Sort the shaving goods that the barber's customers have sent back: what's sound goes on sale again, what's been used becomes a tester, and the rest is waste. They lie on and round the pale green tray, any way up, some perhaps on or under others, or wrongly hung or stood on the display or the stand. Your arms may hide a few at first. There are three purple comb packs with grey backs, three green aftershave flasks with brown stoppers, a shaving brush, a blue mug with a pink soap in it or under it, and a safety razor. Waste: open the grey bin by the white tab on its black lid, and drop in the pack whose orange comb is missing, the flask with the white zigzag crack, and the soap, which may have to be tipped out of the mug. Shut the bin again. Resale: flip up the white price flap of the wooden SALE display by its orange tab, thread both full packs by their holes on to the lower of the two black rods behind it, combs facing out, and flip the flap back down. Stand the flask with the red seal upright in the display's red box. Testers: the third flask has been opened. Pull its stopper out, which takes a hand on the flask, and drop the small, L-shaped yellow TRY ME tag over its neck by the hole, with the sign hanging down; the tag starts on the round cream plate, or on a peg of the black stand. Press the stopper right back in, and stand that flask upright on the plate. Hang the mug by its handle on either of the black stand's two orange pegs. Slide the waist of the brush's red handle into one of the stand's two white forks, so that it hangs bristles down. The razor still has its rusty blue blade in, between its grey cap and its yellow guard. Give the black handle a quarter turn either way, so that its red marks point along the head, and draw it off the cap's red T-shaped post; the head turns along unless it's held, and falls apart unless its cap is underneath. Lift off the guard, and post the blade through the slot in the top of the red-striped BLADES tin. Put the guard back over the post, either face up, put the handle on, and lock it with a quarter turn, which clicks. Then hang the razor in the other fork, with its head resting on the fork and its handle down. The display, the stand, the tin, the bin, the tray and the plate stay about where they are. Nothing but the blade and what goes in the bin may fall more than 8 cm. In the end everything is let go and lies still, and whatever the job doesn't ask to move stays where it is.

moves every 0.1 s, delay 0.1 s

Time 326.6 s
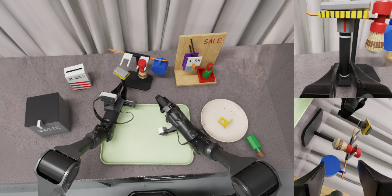C563 R508684346443499582463411473051 L470693367526505596597496474015

L502485506508500499490
L501486503508500499490
L501487502507500499490
L501486501507501499490
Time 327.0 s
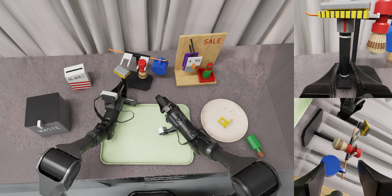C563 R508684346443499582463411473051 L471692368526504597597496474015

L501486501507501499490
L500488501506500499490
L501491500505501500490
L502495500
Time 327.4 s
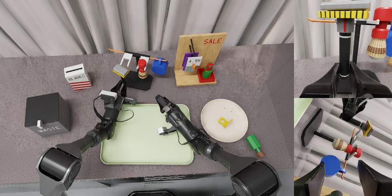C563 R508684346443499582463411473051 L470689369525499597597496475015

L501499500
hold
hold
hold
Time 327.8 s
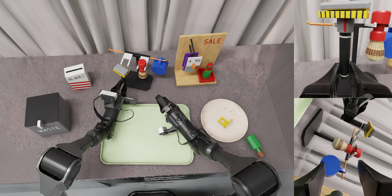C563 R508684346443499582463411473051 L471689369526498596596497474015

hold
L500498499
L499495498
L499495498
L499496499
L501497502
L502498505
L502498508
L503501509
L503504509
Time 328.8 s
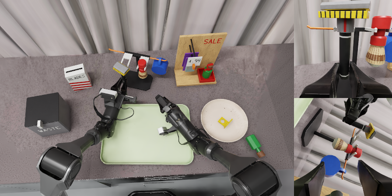C563 R508684346443499582463411473051 L471687371526496596596497474015

L503504508
L503504507
L502503507
L502503507
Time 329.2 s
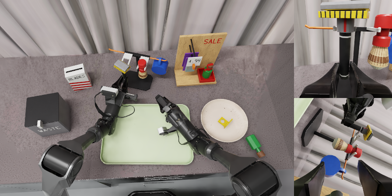C563 R508684346443499582463411473051 L472687374526496596596497474015

L502502506
L503502506
L503502506
L503502506
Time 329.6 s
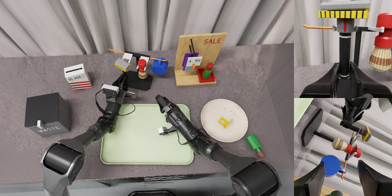C563 R508684346443499582463411473051 L472687376526496596596497474015

L502502506
L502502506
L502501506
L503501507
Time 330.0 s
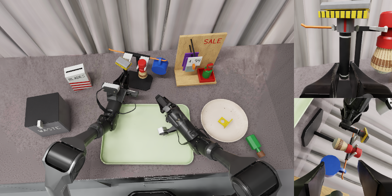C563 R508684346443499582463411473051 L473688377526496596596497474015

L503500508
L502501506
L502501506
L502500506
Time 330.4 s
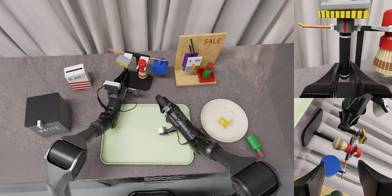C563 R508684346443499582463411473051 L473688380526497596596497474015

L502499505
L502498505
L503498506
L502498505
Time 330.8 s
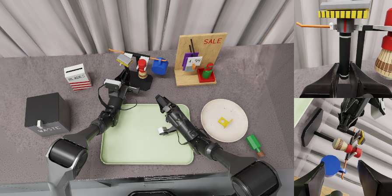C563 R508684346443499582463411473051 L474688382526497596596497474015

L501499503
hold
hold
L501498499
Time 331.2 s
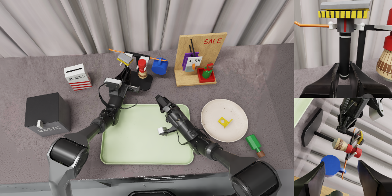C563 R508684346443499582463411473051 L474688383526497596596497474015

L501497499
L500497499
L500496499
L500495499
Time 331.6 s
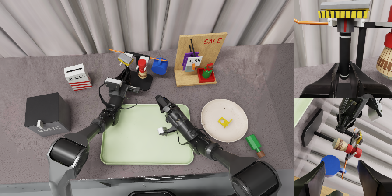C563 R508684346443499582463411473051 L474689383526499596596497474015

L500495499
L500495500
L500496500
L500497500
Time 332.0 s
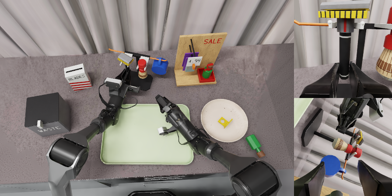C563 R508684346443499582463411473051 L474689383526499596596497474015

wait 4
L500502500
L500503499
L500505499
L499507499
L499507499
L499507499
L500506499500500500515
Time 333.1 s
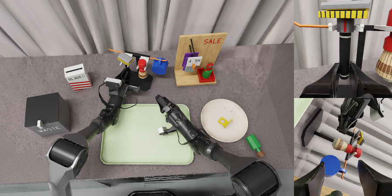C563 R508684346443499582463411473051 L474688383526498596596497474015

L500506499500500500515
L499506499500500500511
L499507500
L500509499
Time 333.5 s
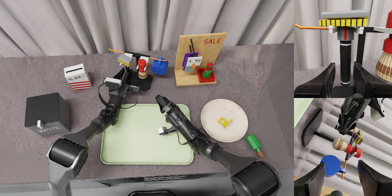C563 R508684346443499582463411473051 L474687383526497596596497474028

L500508500
L500508500
L500505500
L500503500
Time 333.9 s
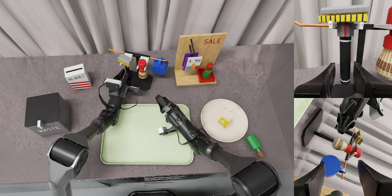C563 R508684346443499582463411473051 L474689382526497596596498474028

hold
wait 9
R510505499493504502500 L497499488
R520509498486507505500 L493497476501500499500
R529511496481510508500 L487500466499500500500
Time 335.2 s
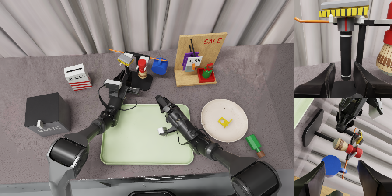C563 R509685345445502583464409478051 L473692380526500597596498474028

R535509495479513509500 L485498461498500500500
R527506496485510507500 L490497472
R523505496487509506512 L484497476496499500500
R522506495487508506512 L476498477493497501500
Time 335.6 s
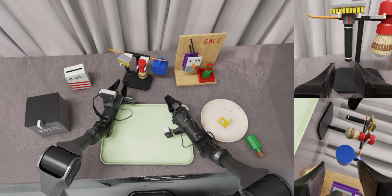C563 R517686345454512588469405497054 L469692370526502597597498474028

R524506494486508506507 L468500475490496502500
R518506496489507504500 L475504483491497502500
R518507495489507504500 L472505485489496502500
R519508495488507505500 L467506485488495502500
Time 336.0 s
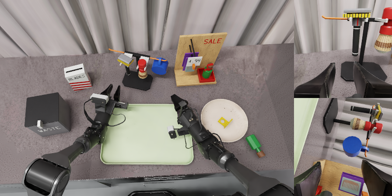C563 R524686344460520589474404510063 L461690363523509597597497477028

R522508494486508506500 L461506482486494503500
R517508495488506505500 L470507486488496503500
R515508494489506504500 L472504488490496502500
R515506495490506504500 L471501489492495502500
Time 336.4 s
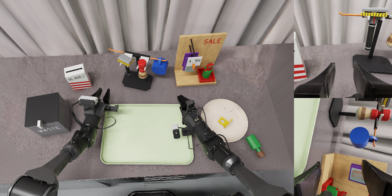C563 R530688343465528589480405523063 L450688357517519597599496483028

R517506495489507504500 L466498488492494502500
R518506495488508505500 L465498488492493502500
R523507494485510507500 L476503492493495501500
R527508492482512509500 L488508496494498501500
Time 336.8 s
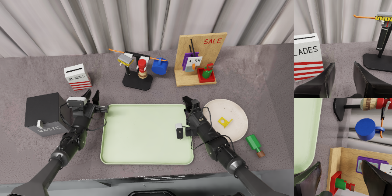C563 R535689341471536589486407534063 L440684353511523597599497490028

R530509490480514510500 L496512499495499501500
R531510488479514509500 L499512499495500500500
R530511487479514508500 L499512500496500500500
R529511487478515509500 L499512500496500500500
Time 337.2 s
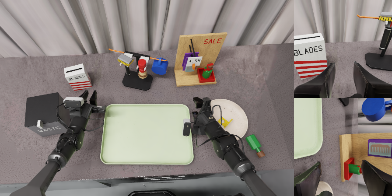C563 R545689339481550585501414551063 L438684352510525596600497491028

R528511486478515510500 L499510500497499501500
R528512485478515510500 L500508501
R527512483478515509500 L500507501
R525512483477515510500 L500505501
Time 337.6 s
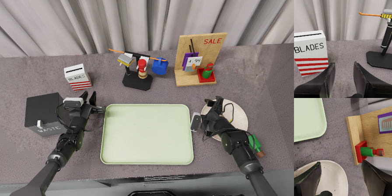C563 R555690337490564576518426565063 L438685352509527596600496492028

R524512482477515510500 L501503500
R524514481476515510500
R523517480475515510500
R523519479474515511500
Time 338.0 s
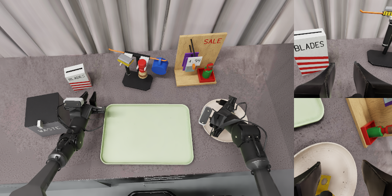C563 R566690333497578563539443572063 L437686352508528596600497492028

R522519479474515511500
R521519478473515512500
R518518477474513512500
R514517477476512511500
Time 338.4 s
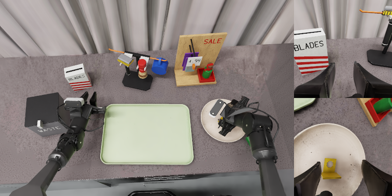C563 R575691331500587549554459573063 L438686352509528596600497492028

R509515478479509510500
R502514482483505508500
R501514484485504507500
R500513485486503507500
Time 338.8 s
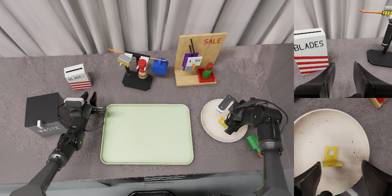C563 R581692329500593538564471571063 L438686352509528596600497492028

R500512484486504507500
R500512484486503507500
R500512484486503507500
R500512484486503507500
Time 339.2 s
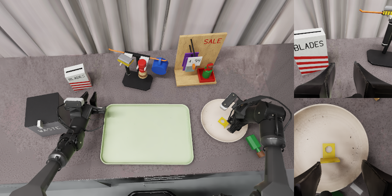C563 R584692329500594534568475569063 L438686352509528596600497492028

R497512484487502507500
R494512484488501507500
R492512484489500506500
R490511485490499506500
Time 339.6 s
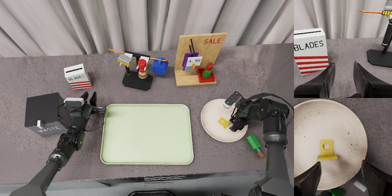C563 R586692328500595531571478567063 L438686352509528596600497492028

R490511485490499506500
R490511485490499506500
R491510486491499505500
R493507489494499503500
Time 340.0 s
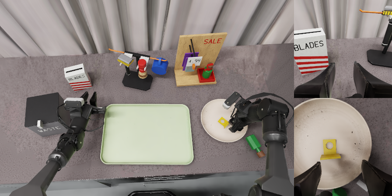C563 R585694327498596528571482568063 L438686352509528596600497492028

R495504492496499502500
R497503495497499501500
R498503496
R499502498
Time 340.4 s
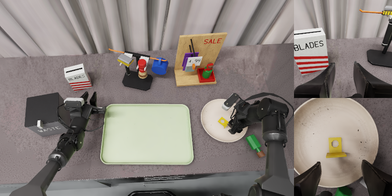C563 R584694325496597524571486569063 L438686352509528596600497492028

hold
hold
R497510500496499502500
R495518501494499503500
R495517501494499503500
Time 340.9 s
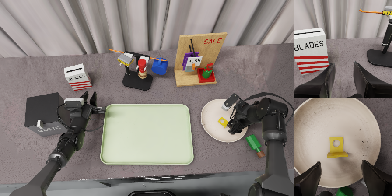C563 R584696325495598521571489569063 L438686352509528596600497492028

R496515501495499502500
R496513502496499502500
R496513502496499502500
R497511502497499502500
